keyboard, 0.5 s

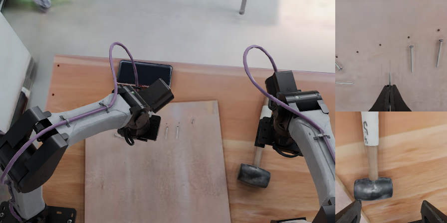R 274 916 242, 14 99 -5, 95 -14 -26, 60. L -69 1009 300, 5 100 3, 98 -5 -21, 0. Camera 1064, 0 94 34, 100 0 0

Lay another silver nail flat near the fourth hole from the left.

L> d2 f11 w5 q1 j1 x1
